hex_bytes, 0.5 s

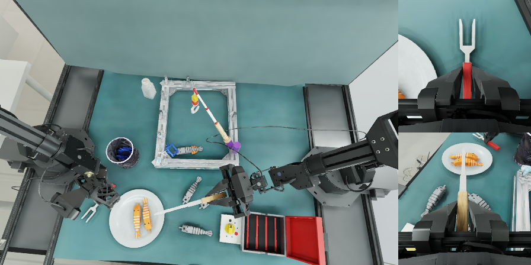R 36 703 57, -87 43 -25, -28 0 96, 15. L -331 780 61, -21 92 -34, -83 1 56, 13. Camera 802, 1 93 36, 100 -1 0

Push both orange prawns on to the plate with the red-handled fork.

803808805800800800FFF80580780180D7FB80C934
